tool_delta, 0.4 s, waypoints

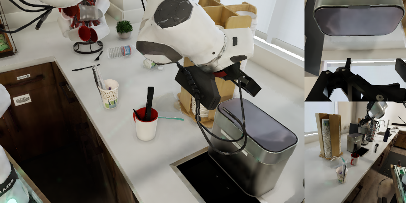R 252 386 586, 64 69 35, -47 -2 88, 75. Camera 749, 1 61 80, 100 -1 0

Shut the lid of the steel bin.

R524505475501501497509
